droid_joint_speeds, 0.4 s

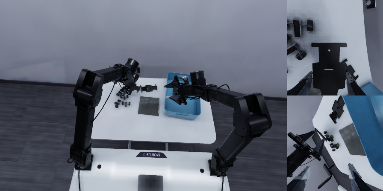R joints 17 96 53 -4 -38 69, 362 -84 163, 32 74 -59, -47 -42 -78, 63. L joints -24 123 87 -32 -4 -89, 449 118 78, 33 -10 -94, 86 -38 34, 49. Camera -169 36 938, 54 1 -84, 4 -100 1

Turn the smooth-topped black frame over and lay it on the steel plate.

[0.14, -0.15, -0.36, 0.70, -0.02, 0.61, 0.27, -0.07, -0.49, -0.85, 0.98, 0.26, -0.26, 0.59]
